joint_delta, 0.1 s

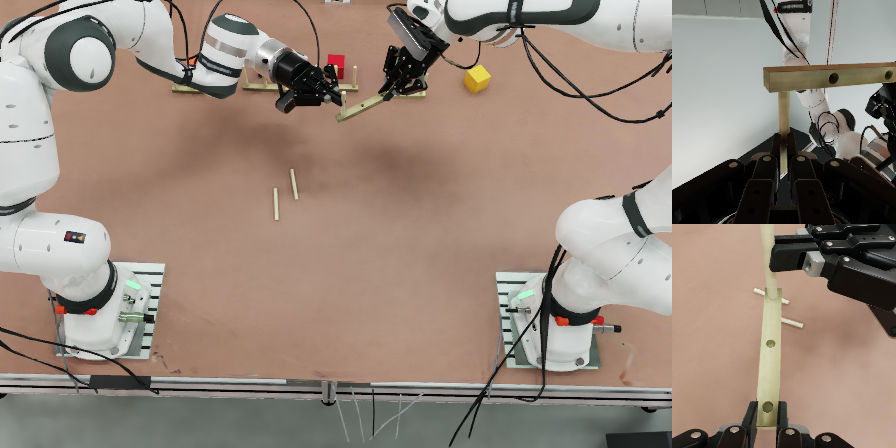R joints -40 28 76 -120 13 130 -94, 427 -118 243, -29 54 -79, 87 49 0, 17. L joints -3 44 -31 -99 -72 90 -44, 374 -9 285, -64 -75 16, 76 -65 1, 7. Camera -315 0 1169, 40 -1 -91, 2 -100 2

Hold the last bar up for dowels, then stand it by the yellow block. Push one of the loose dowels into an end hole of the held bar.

R500501500500500500500483 L503505498509494491487516
